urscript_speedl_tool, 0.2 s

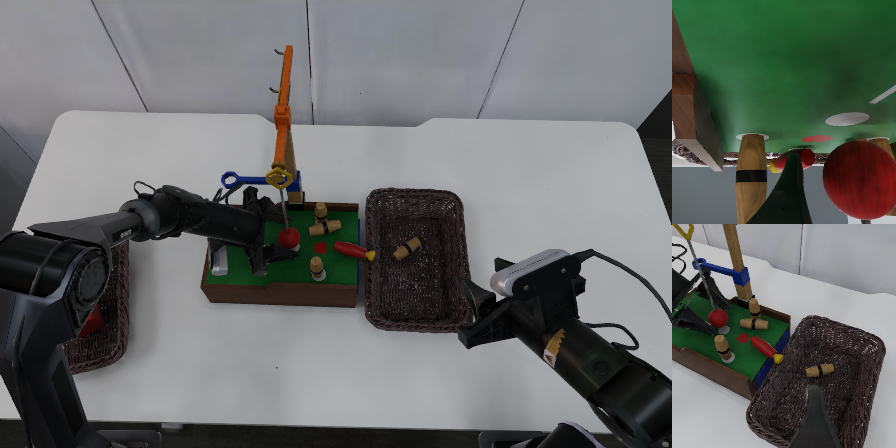R 195 565 233, -36 53 77, 91 1 42, 49. L -84 766 391, 73 67 13, -18 0 98, 66. Camera 884, 1 88 48, 100 -1 0

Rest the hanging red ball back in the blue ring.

speedl(in_tool([0.000, 0.000, 0.000, 0.00, 0.00, 0.00]), a=5) # right
rq_move(127) # right
speedl(in_tool([-0.001, -0.002, 0.002, -0.01, 0.02, -0.03]), a=5) # left
rq_move(105) # left
